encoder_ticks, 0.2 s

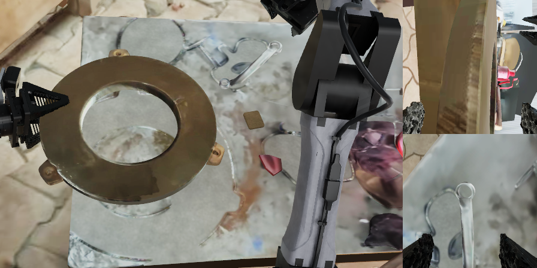R joints -7 136 132 -68 7 40, 527 -312 119, 28 -16 -95, -74 -67 -11, 55. L joints 9 127 47 30 73 -35, 379 125 13, 33 -92 -21, -2 -23 97, 79. Camera -119 2 719, 53 -16 -83, -9 -99 14
1970,3598,3554,1273,2128,2508,55,2153,3491,2584,2384,2879,1649,79

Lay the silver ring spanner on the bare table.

1970,3598,3554,1273,2128,2508,56,2201,3526,2593,2172,2850,1764,80
